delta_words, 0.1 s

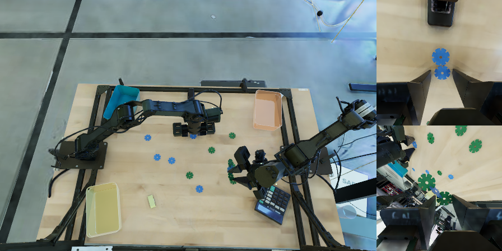R 166 840 184, -71 71 3, 48 51 -71, 32. L 27 1015 417, 0 100 0, 100 0 7, 42. Camera 1027, 0 91 42, 100 0 0

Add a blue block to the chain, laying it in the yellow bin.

R right 0 tipaway 0 close 5 L left 1 down 3 tipleft 1 close 11
